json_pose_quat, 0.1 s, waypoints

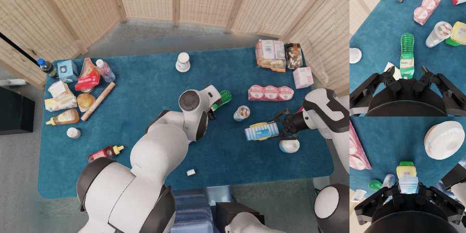R 436 -362 117, -12 56 -82, -98 -22 -1, 50. L 536 -69 98, 21 -31 -93, -81 -58 1, 80. Camera 239 75 1100, 24 0 -97, 2 -100 0
{"right": {"position": [0.436, -0.362, 0.117], "rotation": [0.191, -0.746, 0.595, 0.231], "gripper": 0.050}, "left": {"position": [0.536, -0.069, 0.098], "rotation": [0.089, 0.873, -0.448, 0.168], "gripper": 0.080}}

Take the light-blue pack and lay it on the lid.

{"right": {"position": [0.444, -0.377, 0.089], "rotation": [0.189, -0.744, 0.594, 0.241], "gripper": 0.010}, "left": {"position": [0.538, -0.070, 0.098], "rotation": [0.088, 0.873, -0.451, 0.165]}}
